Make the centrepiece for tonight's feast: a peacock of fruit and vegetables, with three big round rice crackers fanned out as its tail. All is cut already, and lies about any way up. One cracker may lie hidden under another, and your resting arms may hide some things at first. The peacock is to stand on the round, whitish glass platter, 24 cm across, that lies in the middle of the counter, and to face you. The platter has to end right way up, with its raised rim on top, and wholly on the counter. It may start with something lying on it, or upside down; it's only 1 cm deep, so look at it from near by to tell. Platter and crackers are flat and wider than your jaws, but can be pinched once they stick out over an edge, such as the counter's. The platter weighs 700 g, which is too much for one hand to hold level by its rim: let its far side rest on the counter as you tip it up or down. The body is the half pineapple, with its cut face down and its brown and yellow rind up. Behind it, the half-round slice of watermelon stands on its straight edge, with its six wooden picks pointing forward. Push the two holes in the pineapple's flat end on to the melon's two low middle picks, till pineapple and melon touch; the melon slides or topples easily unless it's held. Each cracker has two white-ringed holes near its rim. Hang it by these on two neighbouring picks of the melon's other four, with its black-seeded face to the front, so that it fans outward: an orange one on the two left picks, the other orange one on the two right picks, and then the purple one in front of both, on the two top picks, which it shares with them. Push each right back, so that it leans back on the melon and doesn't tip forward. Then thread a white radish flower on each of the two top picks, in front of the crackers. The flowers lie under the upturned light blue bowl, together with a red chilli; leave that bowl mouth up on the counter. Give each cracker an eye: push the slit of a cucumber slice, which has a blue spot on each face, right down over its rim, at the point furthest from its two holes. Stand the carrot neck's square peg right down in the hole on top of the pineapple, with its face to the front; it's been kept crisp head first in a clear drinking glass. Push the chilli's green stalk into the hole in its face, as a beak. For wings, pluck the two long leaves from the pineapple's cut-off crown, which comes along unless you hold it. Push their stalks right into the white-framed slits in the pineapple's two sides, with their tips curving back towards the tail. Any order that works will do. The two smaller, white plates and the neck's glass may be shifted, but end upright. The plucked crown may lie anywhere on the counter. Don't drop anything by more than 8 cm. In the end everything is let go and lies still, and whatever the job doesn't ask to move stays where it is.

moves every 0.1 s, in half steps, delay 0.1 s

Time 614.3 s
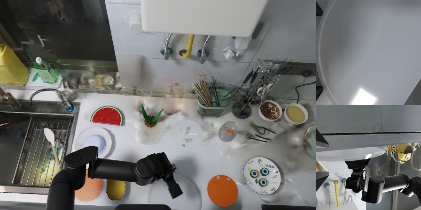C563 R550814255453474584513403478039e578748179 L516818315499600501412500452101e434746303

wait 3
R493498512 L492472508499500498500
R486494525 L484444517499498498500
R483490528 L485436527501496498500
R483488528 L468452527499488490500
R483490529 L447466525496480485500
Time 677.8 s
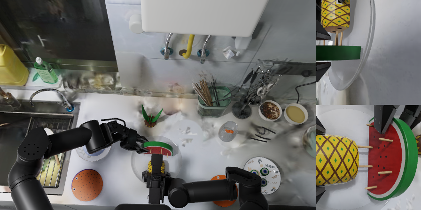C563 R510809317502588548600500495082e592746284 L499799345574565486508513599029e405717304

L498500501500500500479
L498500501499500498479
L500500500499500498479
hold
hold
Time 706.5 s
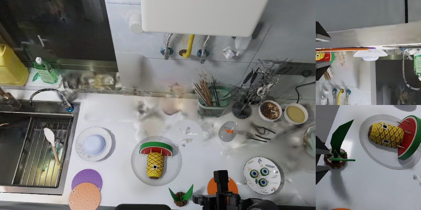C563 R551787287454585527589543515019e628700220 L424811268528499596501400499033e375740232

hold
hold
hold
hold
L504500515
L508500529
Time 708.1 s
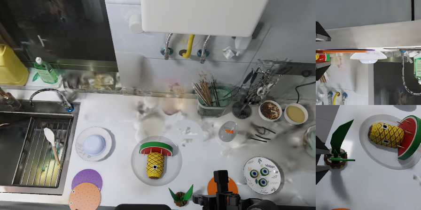C563 R551787287454585527589543515019e628700220 L427812276526500597501400500033e375740230

L504496507501502498467
L501498504499500498467
L501500502500500500480
hold
hold
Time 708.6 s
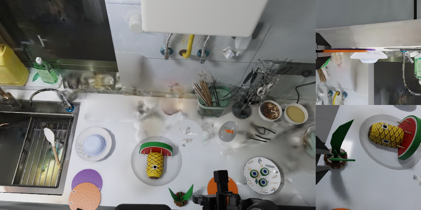C563 R551787287454585527589543515019e628700220 L427812277527500596500400500004e375740231

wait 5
R482468509502506514500 L505454503
R463436518503512528500 L510410506500502500497
R465436524505512528507 L531422514499510498497
R472450520504510524507 L550454524498514499497
R474456517504510522500 L555464529499514498497
R473466516504510522505 L556464530501516498497
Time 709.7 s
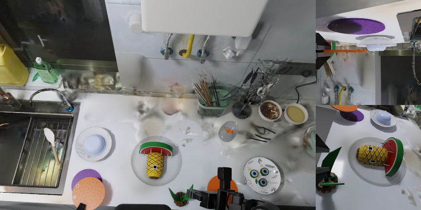C563 R543774291440572534579561508025e627698215 L435797282534500594500400500004e371732234

R471476514502510522500 L556466530499516498497
R472482512500510523500 L554466533500516500497
R481490505499506513500 L532478518502510499497
R481498505499506513500 L532478518501510498497
R474498511501508520500 L550474524498514499497
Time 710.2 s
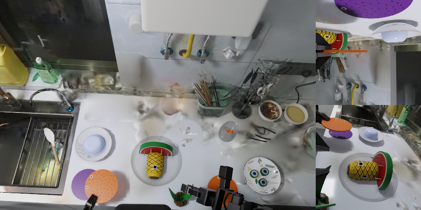C563 R537768295432561541568574504028e627699215 L447791289546500589500400500004e371730237

R472502510502508522500 L556464532500516500497
R485504504499506513500 L532478518502508499497
R484506502497506513505 L532478520501508498497
R478502510501508520505 L551472528499514498497
R473504507500508523500 L559462534501516498497
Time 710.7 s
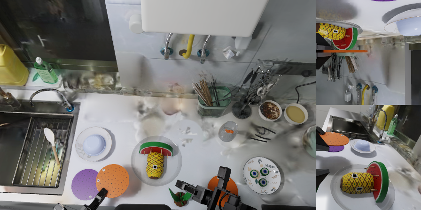C563 R531767298426548547555584502031e628702219 L459785295555501583501400501004e370730239

R486506502497506513500 L532476520502510499497
R486506502499506513500 L533474522503510497497
R482504509501508518500 L549472528501514498497
R476506504499508521500 L557460536502516499497
R488506501499504513500 L535472522502510499497
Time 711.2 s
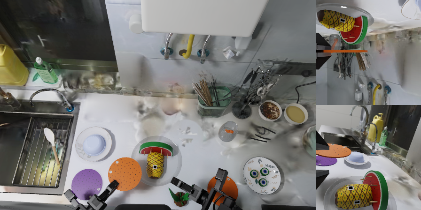C563 R526767301422534553540592500033e629706225 L470779302565501576501400501004e371731242

R489508499497504513500 L535472522503510497497e504510501
R489504505501510518500 L550472526499514498497e507518504
R486506502499508521500 L552466532501514498497
R489508497497504513500 L534474520503508497497
R496508499498504509500 L528478517504506499497
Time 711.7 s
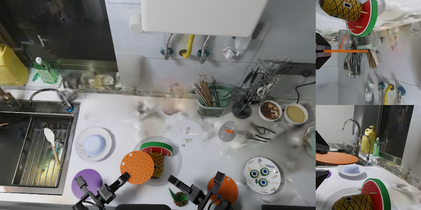C563 R523767302421521558526597499033e629710232 L481773308573500568500400500004e372734244

R496504499499504513500 L529482515500508500497
R498506499499504511500 L528478517501508498497
R498506499500504506500 L523482515501508498497
R498504499500504506500 L520486511
R497504497500502506500 L515490508500504500497
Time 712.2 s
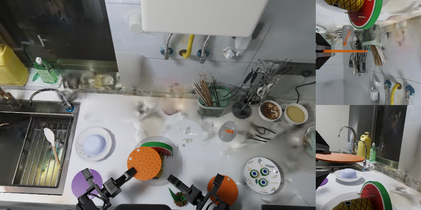C563 R522767303422514561517598500033e629713235 L488769312577500564500400500004e374737247

R499506496 L512490505
R499506498499502502500 L510492506
R500504500499502504500 L512492505499504498497
R499504498 L512492505
R499504498499502502500 L505494505
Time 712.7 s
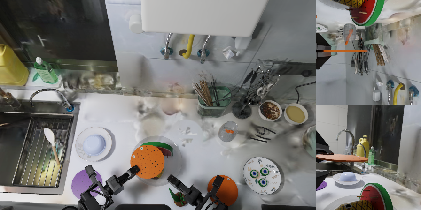C563 R522767303423511562513599500033e629714237 L491767313579500562500400500004e374738248

R498504499500508516500 L504496501
R496502499502512531500
R495510495498506517500
R496512493
R501504498
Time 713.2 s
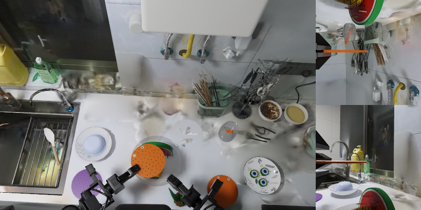C563 R522766303426500567500600501033e627719243 L491767314579500561500400500004e375739248

R499504498
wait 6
R483502515
R469500529
R465494530
R475494523
R482496519
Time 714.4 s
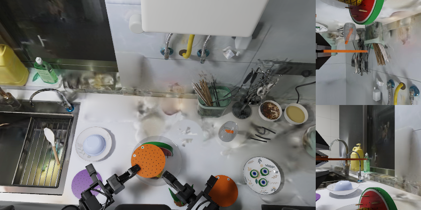C563 R517768307426501567500600499033e626723249 L491767314579500561500400500004e375739248

R484496519
R486494516
R487494514
R489496513
R489496513
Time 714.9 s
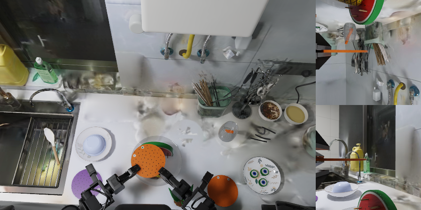C563 R513767310426501567500600499033e623726254 L491767314579500561500400500004e375739248

R489496513
R491496511
R495496505500500500467
R499496504500500500467
R501496502501500502478
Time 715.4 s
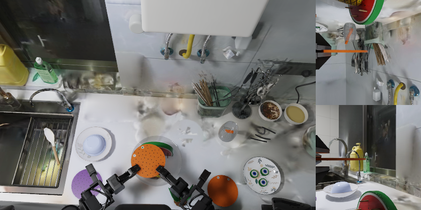C563 R511768312426501567500600499013e622727257 L491767314579500561500400500004e375739248

R501496502
R501496502
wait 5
L499502498501500502524
L499502498501500502524
L498502501500500500518
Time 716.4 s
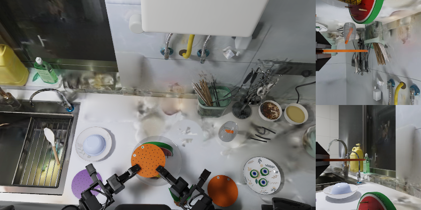C563 R511767312426500567500600499004e622727257 L491766314579499561500400499015e375739248

L498504501500500500505
L498506501
L498506501
L498504501
L498504501
L498504501
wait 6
R510502491501498498496 L476502482499502502500
R522502482503496497496 L455504463499502504500
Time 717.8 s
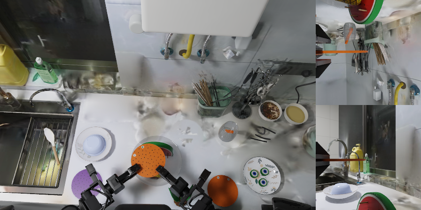C563 R511767312425500567500600500004e623726256 L490767313579499561500400499026e374737248

R525504479503496495496 L449506456
R518504489511488487496 L475516467505506517500
R509504495520480480496 L497528482508510531500
R512506505523480477496 L510526491509512533500
R510506508521480478496 L513526494509512533500
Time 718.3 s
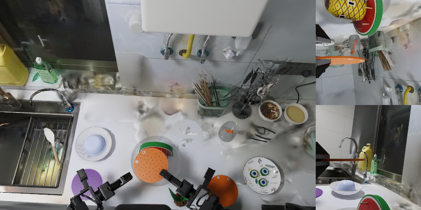C563 R515767309418501557510599511004e626721250 L484772306582511557516401495026e370726246

R512506513523480477496 L514522498511510532500
R515506517525478479496 L515522500511510532500
R522508521523478479497 L515522500510512530500
R526510526523480477496 L515520500512512530500
R529510531525480477497 L515522500513512532500
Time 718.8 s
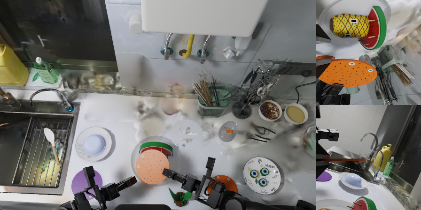C563 R518769311409508540523591534004e627716249 L487780304581532550545412484026e370728248

R534512532523478479496 L515522500511512532500
R537514538523480479496 L515520502510510530500
R535514538523480477496 L517520502512510530500
R535512536523478477496 L518520499512512530500
R535512536525478479496 L517520502511512532500
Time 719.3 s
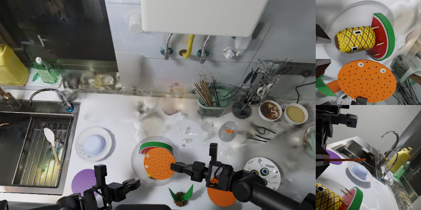C563 R526773317405520523530576557004e627713252 L490788303572553545567432472026e373734251

R535514536523480479496 L516518504511512532500
R535514536521480478497 L518516504512512530500
R534512534523478477496 L518520504512512530500e530548519
R532510533523478479496 L516522500510512530500e537550521
R526510528523480479497 L515522502510510530500
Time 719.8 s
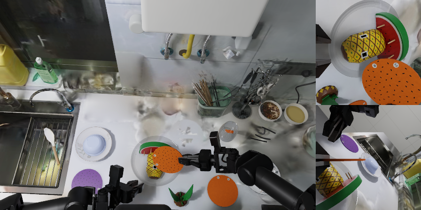C563 R535777325407536509529556578004e625711258 L493795302558570543581458459026e379744257

R521508525523480479496e494504516 L518520504513512532500
R515506519521480480496e495504514 L519520501510512530500
R510504514518482483496 L517516502509510525500
R506504509511486489496 L515512500507508517500
R505500509510490491496 L510512499506506513500
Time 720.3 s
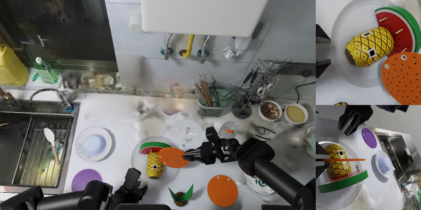C563 R539779329414551500521535591004e624711262 L495801302541579545584485448026e390754265

R503500505510492491496 L508510500504506514500
R501498504510492491496 L508508500504504514500
R501500502508492492496 L509508502505504511500
R501500502509492494496 L510510497503506512500
R501500502505494497496 L506504500502504508500
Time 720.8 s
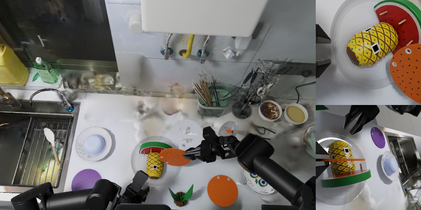C563 R540779330418557498516526595004e623710263 L497805302533583546583498444026e396757269

R501500502511488489497 L504498501
R503502505520480480497
R499498504513488488496
R497498503
hold
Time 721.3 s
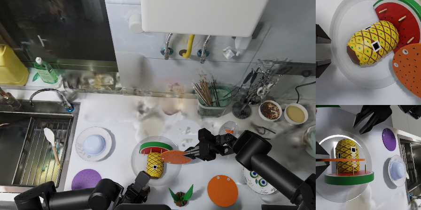C563 R541779330424565496508515599004e623709265 L497805302532583546582500443026e397758270

hold
hold
R496504509500500500496
R492506517499498502496
R492508517
R495508512
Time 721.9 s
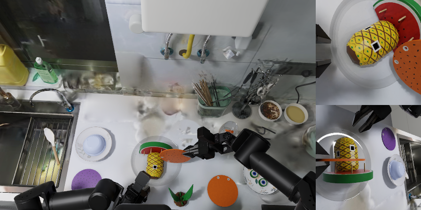C563 R540780332424565496507515599004e622709267 L497805302532583546582500443026e397758270

R496504509
R498502509
R501502512
R500502515
R499502513
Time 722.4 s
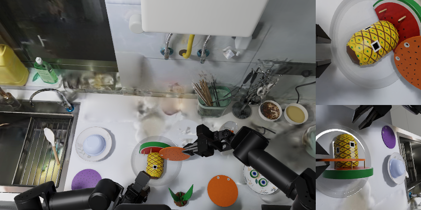C563 R539781335424565495507515599004e621710269 L497805302532583546582500443026e397758270

R500502506
hold
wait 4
R500502508
R502504516
R501504518
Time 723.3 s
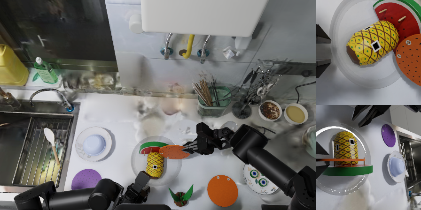C563 R539781337424564495507515599004e620710271 L497805302532583546582500443026e397758270

R501502510
R500502508
R501502510
R502502514
R501502512
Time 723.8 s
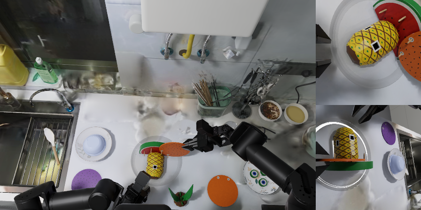C563 R540782341424564495507515599004e618711273 L497805302532583546582500443026e397758270

R500502506
hold
R501502502500500500518
R501502502500500500518
R500500500500500500515
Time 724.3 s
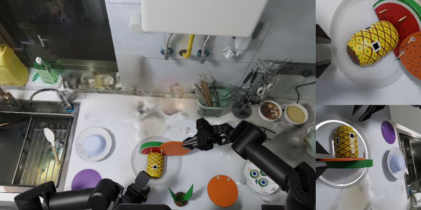C563 R540782342424564495507515599011e618711274 L497805302532583546582500443026e397758270

R499500498500500500505
hold
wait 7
R537476498499504496500
R571452495498508494500
R567470486494518487515
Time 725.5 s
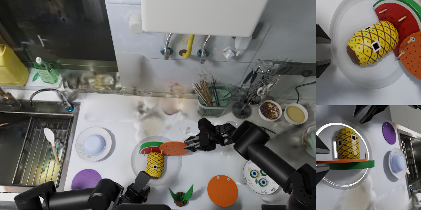C563 R544780341424565496509517598021e619710272 L497805302532583546582500443026e397758270

R544502471491526482515
R532514458488526480522
R534516458488526480514
R533516460488526480520
R533518460488526480514
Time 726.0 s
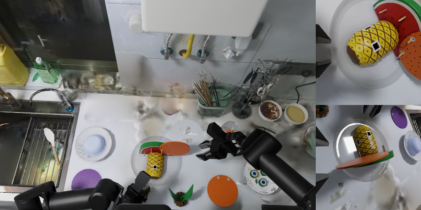C563 R557781333437578506535522591047e625706260 L497805302532583546582500443026e397758270

R533518460488526480520
R533516460488526480514
R531514463488526480518
R531514463488526480512
R534516464490528480508
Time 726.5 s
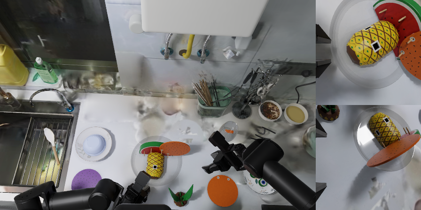C563 R566787322456589510561522576074e627705253 L497805302532583546582500443026e397758270

R536516463490528480500
R535516461488526480500
R534516464488526480500
R536518463488528480500
R537522461488528480500
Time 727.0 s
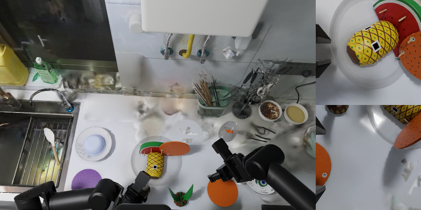C563 R575791312476597510582515555079e628705250 L497805302532583546582500443026e397758270

R533522462487526481500
R528518467488520485500
R522516473491516488500
R512510484496510493500
R511508487497508495500
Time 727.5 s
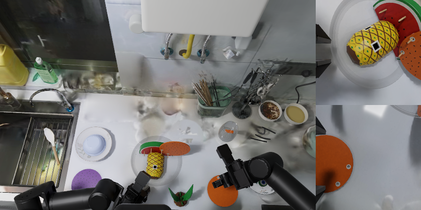C563 R582795305492600504593506537079e628706249 L497805302532583546582500443026e397758270

R510508485495510495500
R510510485495508495500
R511508489497508495500
R511506487497508495500
R511508487497508495500
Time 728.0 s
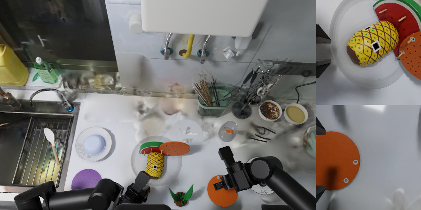C563 R585796302497600502595502530079e628706248 L497805302532583546582500443026e397758270

R509508487497508495500
R504506493497504497500
R501504496
hold
hold
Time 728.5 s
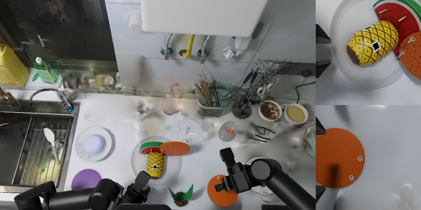C563 R586797300500600500596500526079e628707249 L497805302532583546582500443026e397758270

R492516523
R481532546498496501500
R481532546
R481534546500496500500
R481536546500496500500
R482532542
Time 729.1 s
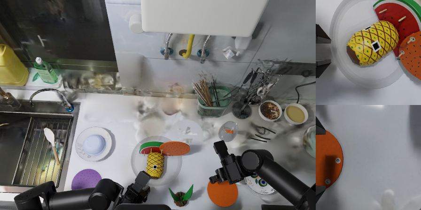C563 R582804311500600500596500529079e625708260 L497805302532583546582500443026e397758270

R492520525499498498500
R495522514
R496528509498498501500
R496528507
R499516504
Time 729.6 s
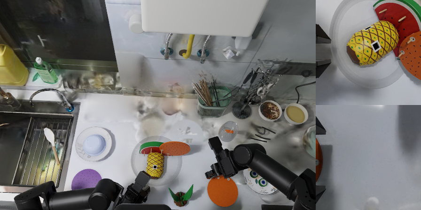C563 R580810317500600500595500531079e621709269 L497805302532583546582500443026e397758270

R498514501
R500516500
R500518500e498516501
R500516500e499516498
R498516501
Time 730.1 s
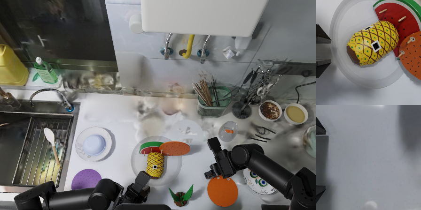C563 R580814317500600499595500531079e620712270 L497805302532583546582500443026e397758270

R500516500
R499508502
R498504501
R500502500
hold
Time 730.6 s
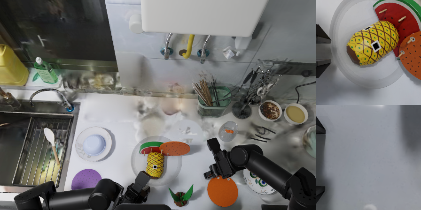C563 R579816317500600499595500531080e620713270 L497805302532583546582500443026e397758270

hold
R502502493
R506502484
R511502464
R516502450
R511502464
R510502468
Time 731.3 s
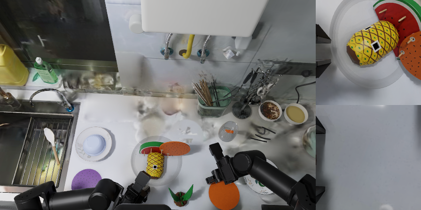C563 R582816311500600500595500531081e623713265 L497805302532583546582500443026e397758270

R511502464
R510502462
R506502478
R505502482
R507502479
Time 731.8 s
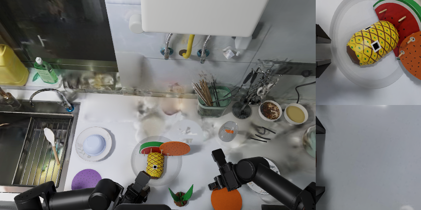C563 R584816305500600500595500531081e625712259 L497805302532583546582500443026e397758270

R506502478
R505502480
R504502482
R504502482
R504502482
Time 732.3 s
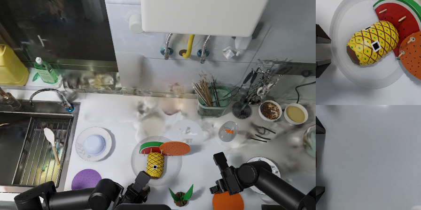C563 R585816301500600500595500531081e626712255 L497805302532583546582500443026e397758270

R503502487
R502502493
R501502496
R501502496
R501502496
R501502496
R501502496
R501502496
R501502496
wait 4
R497466505502498499500
